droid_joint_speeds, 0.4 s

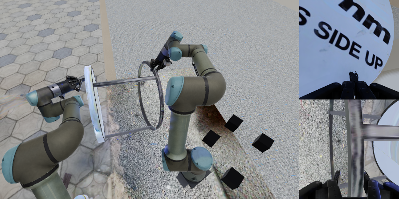R joints 56 -71 80 -102 -64 -17, 666 -400 578, 27 36 -89, 22 88 42, 43. L joints 86 -47 73 -174 -150 52, 798 90 624, 36 -89 -27, 90 25 37, 1. Camera -69 118 1321, 53 -34 -77, -54 -84 0

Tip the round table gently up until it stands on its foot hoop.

[-0.01, 0.01, -0.01, 0.01, 0.00, -0.01, 0.52, -0.01, -0.02, 0.00, 0.04, 0.02, 0.02, 1.00]
